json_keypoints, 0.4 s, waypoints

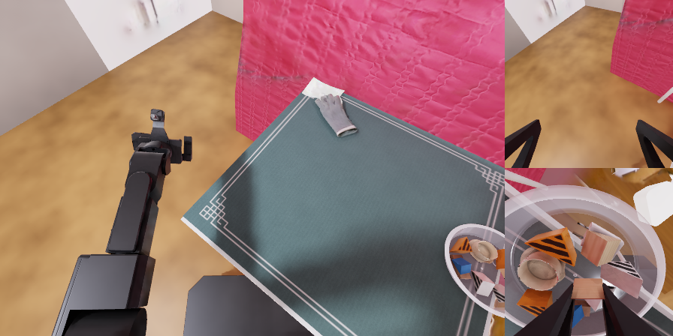R 262 -628 60, -1 0 -100, -100 -5 1, 28. L 612 260 149, 84 8 -54, 1 -99 -14, 99. Base. Camera 218 26 667, 50 -1 -87, -1 -100 1
{"right": {"points": [262.9, -627.7, 180.4, 285.3, -626.4, 60.1, 237.8, -628.9, 60.6]}, "left": {"points": [512.2, 250.9, 213.7, 612.8, 201.5, 140.3, 612.2, 319.4, 156.7]}, "base": [0.0, 0.0, 0.000]}

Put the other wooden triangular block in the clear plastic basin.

{"right": {"points": [268.5, -627.6, 182.0, 285.5, -626.6, 61.8, 249.0, -628.6, 62.2]}, "left": {"points": [512.1, 250.8, 213.9, 612.9, 201.4, 140.7, 612.2, 319.3, 157.2]}}
